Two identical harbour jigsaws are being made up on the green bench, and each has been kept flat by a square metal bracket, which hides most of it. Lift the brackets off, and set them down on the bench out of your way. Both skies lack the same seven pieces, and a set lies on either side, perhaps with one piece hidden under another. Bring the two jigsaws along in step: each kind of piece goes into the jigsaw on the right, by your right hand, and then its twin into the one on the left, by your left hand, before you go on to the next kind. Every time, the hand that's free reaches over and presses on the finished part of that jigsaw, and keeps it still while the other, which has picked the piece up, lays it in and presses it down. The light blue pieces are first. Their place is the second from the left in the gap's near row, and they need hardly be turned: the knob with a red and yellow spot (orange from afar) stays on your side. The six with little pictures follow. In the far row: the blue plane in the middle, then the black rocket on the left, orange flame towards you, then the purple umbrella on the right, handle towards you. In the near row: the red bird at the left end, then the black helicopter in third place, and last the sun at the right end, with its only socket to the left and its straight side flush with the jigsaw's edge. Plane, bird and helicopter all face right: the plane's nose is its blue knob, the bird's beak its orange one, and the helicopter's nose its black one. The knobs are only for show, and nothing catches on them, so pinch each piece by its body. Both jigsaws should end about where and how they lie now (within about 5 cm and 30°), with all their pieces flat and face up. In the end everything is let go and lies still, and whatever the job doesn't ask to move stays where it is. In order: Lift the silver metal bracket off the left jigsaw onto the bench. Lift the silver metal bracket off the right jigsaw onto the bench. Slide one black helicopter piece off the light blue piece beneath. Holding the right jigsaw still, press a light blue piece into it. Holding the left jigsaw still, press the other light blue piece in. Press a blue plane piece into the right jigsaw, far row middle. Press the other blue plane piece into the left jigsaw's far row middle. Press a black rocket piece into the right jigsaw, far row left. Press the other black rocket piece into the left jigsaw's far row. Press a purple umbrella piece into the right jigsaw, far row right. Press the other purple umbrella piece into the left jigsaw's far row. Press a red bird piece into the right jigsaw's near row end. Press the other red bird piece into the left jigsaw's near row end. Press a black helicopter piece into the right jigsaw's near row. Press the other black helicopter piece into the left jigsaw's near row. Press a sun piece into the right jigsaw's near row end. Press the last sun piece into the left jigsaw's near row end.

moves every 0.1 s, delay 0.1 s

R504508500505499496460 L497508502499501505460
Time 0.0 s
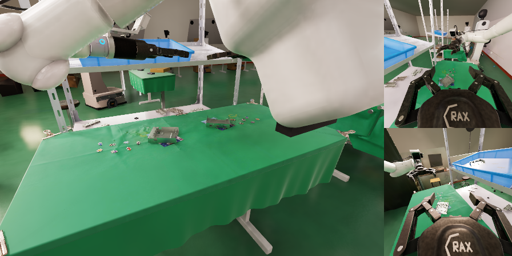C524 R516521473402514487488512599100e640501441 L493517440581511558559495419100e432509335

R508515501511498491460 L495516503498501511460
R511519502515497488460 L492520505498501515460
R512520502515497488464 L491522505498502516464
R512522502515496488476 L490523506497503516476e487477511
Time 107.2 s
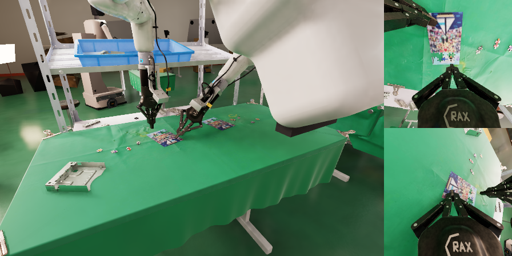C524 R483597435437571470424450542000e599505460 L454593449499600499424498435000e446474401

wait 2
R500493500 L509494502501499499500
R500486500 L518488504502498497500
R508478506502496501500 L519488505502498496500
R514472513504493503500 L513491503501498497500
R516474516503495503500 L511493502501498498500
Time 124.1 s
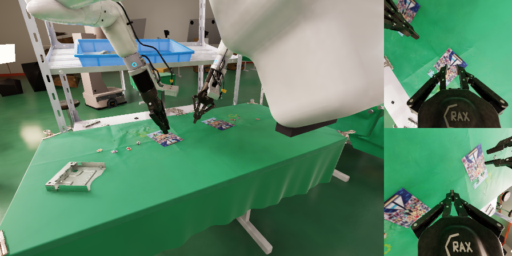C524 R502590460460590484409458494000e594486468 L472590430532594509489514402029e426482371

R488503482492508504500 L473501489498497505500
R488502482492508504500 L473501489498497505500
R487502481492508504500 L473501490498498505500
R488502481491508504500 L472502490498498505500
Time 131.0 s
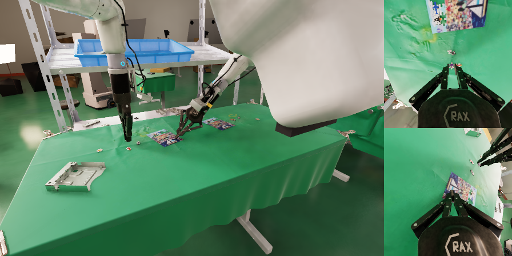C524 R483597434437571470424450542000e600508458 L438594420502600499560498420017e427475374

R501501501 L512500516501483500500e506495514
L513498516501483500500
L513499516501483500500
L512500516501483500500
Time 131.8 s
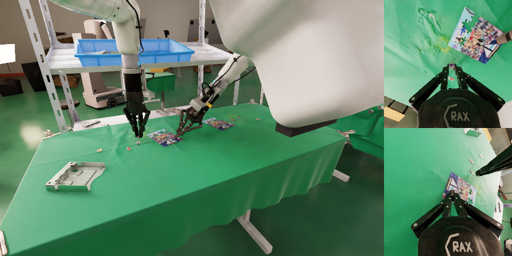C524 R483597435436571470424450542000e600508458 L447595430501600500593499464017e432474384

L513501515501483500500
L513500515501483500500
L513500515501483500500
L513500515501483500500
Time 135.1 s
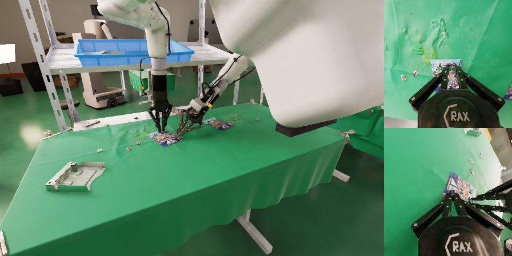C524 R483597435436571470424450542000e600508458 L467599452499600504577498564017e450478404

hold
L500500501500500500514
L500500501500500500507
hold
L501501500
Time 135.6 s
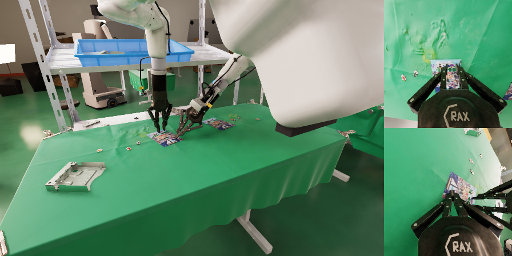C524 R483597435436571470424450542000e600508458 L467599453499600504576498565025e450478404

L501501500500500500476
L500501500500500500476
L500502499500500500486
L500503499
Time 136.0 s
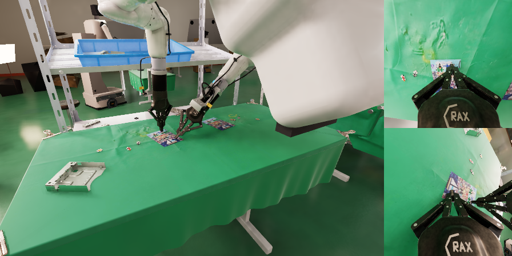C524 R483597435436571470424450542000e600508458 L467599453499600504576498564000e450478405

R500501500 L500504499
L499503499
L498502500
L498502500
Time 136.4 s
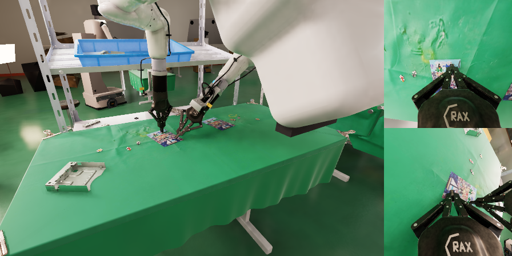C524 R483597435436571470424450542000e600508458 L468599453499600504577498564000e450479404

L498501500
R500500500 L498500500
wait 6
R500493500 L499493500
R500485500 L499485500
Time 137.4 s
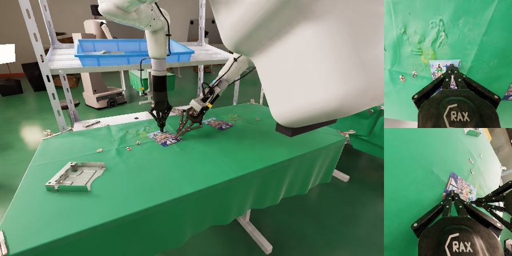C524 R483597435437571470424450542000e600507458 L467599453499600504577498564000e451479405

R507478509502497500500 L513479502500507498500
R511472519504495502500 L527477505501514496500
R515471525504494502500 L532481506502517495500
R516473523505494501500 L529486505503518495500
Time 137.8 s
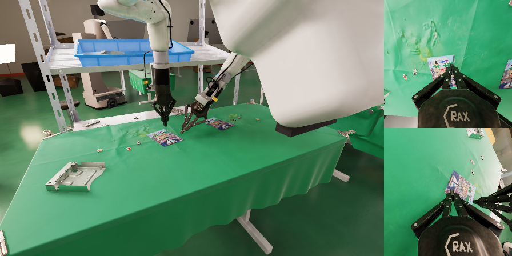C524 R490592438440574469421451536000e603502461 L473592454503600505584495554000e451475405

R506480516503498501500 L516493502502511497500
R505485514505496502526 L513496502502511497500
R509486514507493501526 L516497503503516497500
R511488519509491501520 L520499503504518496500
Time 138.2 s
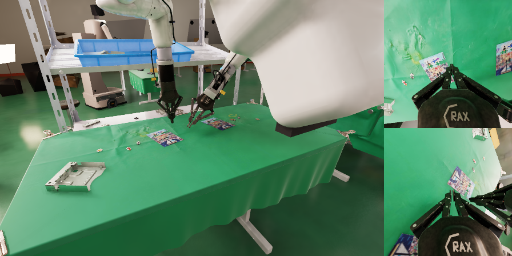C524 R497587443444577469417450526013e606496463 L480589455508599507593490534000e450474404

R510491518510490501505 L520501501504518495500
R510495517510491500500 L518502501505518495500
R509496518511490500500 L518502502505518496500
R510496516511489500500 L517503501505517496500
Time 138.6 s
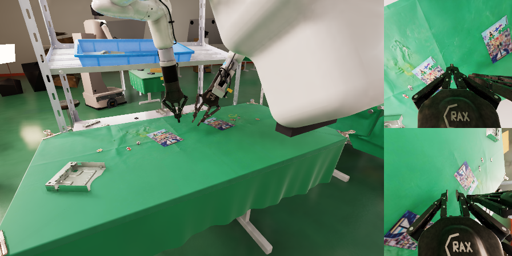C524 R504587450450582472414449507025e606492465 L488589456516598511598483506000e447476402

R510496516510489500500 L518502502505517496500
R509496516510489500500 L517503501506518497500
R509497517510489500500 L518502502506518497500
R509497516509489500500 L517502501506517497500
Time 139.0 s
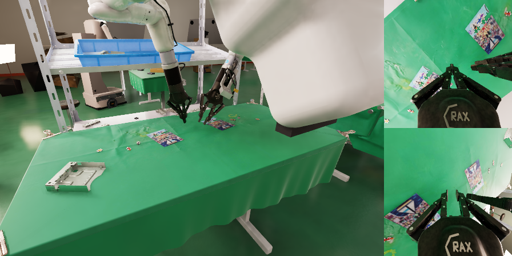C524 R511588456456587476413453485025e606488466 L494590457523596513595480478000e445479400

R509497515509489500500 L517502502507517496500
R509497517509489500500 L518502501507517497500
R509497516509488500500 L517503501507516497500
R509497516509488499500 L518502502508518497500
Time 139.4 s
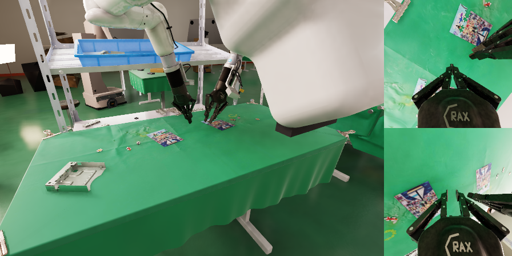C524 R518589461463591481416458465025e606486467 L500591458531594516585480452000e443483397

R509497516509488499500 L517502501508517497500
R508497515508488499500 L519502501508516497500
R509498515507488499500 L519502501509516498500
R509498516507487498500 L518502501509516498500
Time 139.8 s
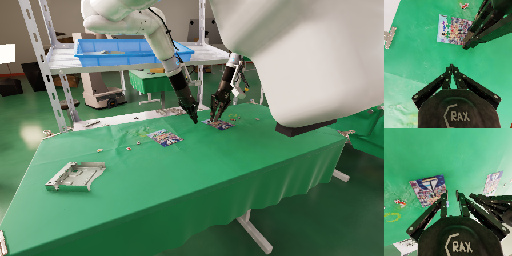C524 R526590467470594485422467446025e606483467 L507592459538591519569486429000e442487395

R509498516507487498500 L517502502510516498500
R507498515507487498500 L517502502510516498500
R508498515506488498500 L517502501510516498500
R507498515506487498500 L518502501510515498500
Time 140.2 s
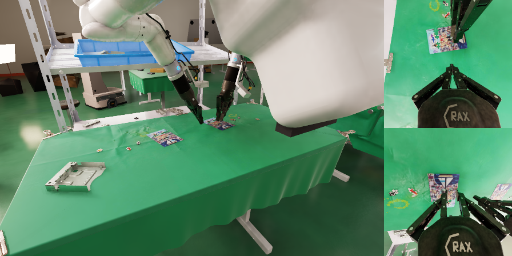C524 R533591472478597489432477430025e604481468 L513593460544587522549497413000e442492392

R508498516506487498500 L518502501510515499500
R508499515505487498500 L518502501510515499500
R508499515505487498500 L518501502511515498500
R508499515505487497500 L518502501511514498500
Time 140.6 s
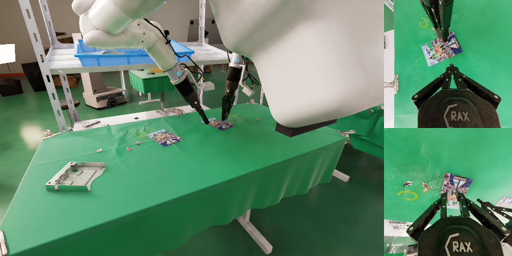C524 R540593478485599493446486417025e603480469 L520594461550583524527512404000e442496390

R507498515504486497500 L518503501511514499500
R507499516504486497500 L518502502512514499500
R507499516504487497500 L519501502512514499500
R507500514504488498500 L518502501511512499500
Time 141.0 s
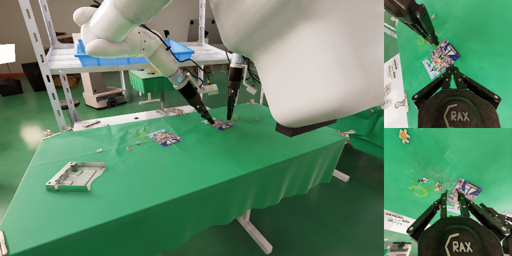C524 R547594484494600496463494407025e600478469 L526595463556578527505529404000e443502388

R504500513503490499500 L516502501509510499500
R503500511502492499500 L515502500508508499500
R497499507501496500500 L509500501504504499500
R494499505 L509501500503503499500
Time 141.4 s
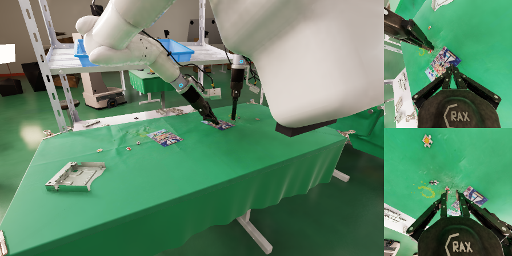C524 R553595488499600499475499403025e600478469 L531596464560574529492541409000e445506386

R494499505501498502500 L509501502503503500500
R494500505501497502500e499494501 L511503500503503500500
R494500504501497501500e498494501 L509503501504504500500
R493498505 L508503499503504499500
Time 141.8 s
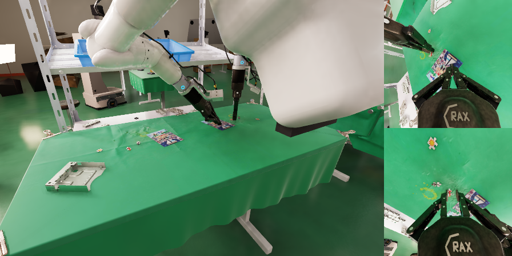C524 R555596489500600500478500403025e600477469 L534597465562573530488546412000e446508386

R493499505501498502500 L509502500502503499500
R494499504 L509501500502502499500
R492499503 L506500500
R490498501 L502499500
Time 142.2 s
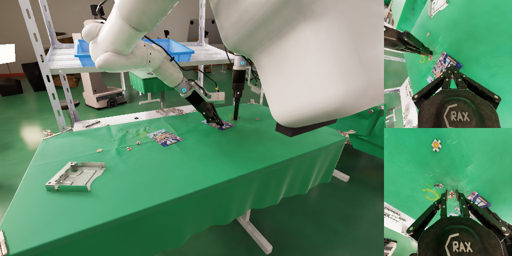C524 R556597491501600500479500402025e600477469 L537598465563572530485549414000e447510386

R489497501
R489497501
R489497501
R491498500
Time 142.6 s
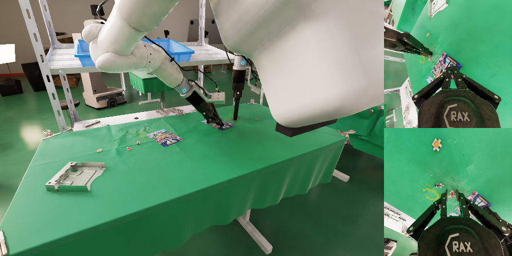C524 R556597491500600500479500402025e600477469 L537598465563572530485549414000e447510386

R494499500
R497499500
hold
hold
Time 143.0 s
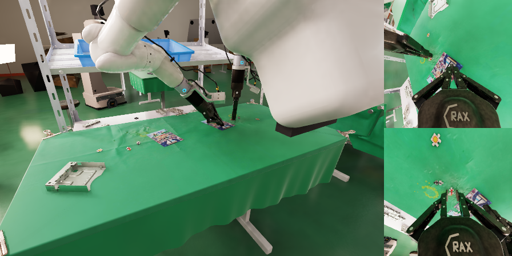C524 R554596491499600501480500402025e600477469 L537598465563571530485549414000e447510386

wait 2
R500503501
R500505501
R500506500
R501505500
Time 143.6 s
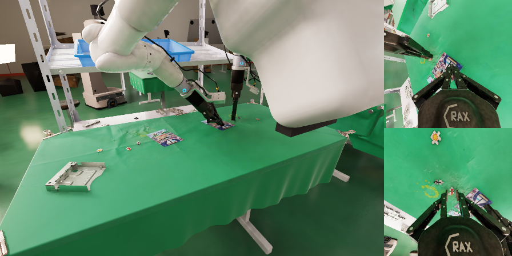C524 R553597491498600501479500402025e599477469 L537598465563571530485549414000e447510386

R501504500500499499492
R502503500500499499492
R502502500500500499487
R502501501500500500491
